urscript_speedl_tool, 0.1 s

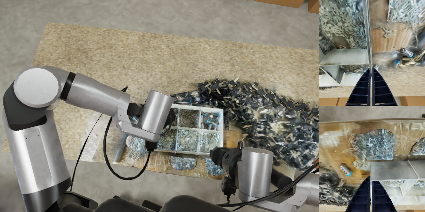R 240 798 134, 3 94 34, -99 -1 12, 3. L 8 797 268, 3 94 34, -99 0 11, 3. Camera 845, 2 94 35, 100 -2 0

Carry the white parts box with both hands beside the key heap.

speedl(in_tool([-0.001, 0.007, 0.007, 0.00, 0.00, 0.00]), a=5) # right
rq_move(255) # right
speedl(in_tool([0.000, 0.001, 0.009, 0.00, 0.00, 0.00]), a=5) # left
rq_move(255) # left
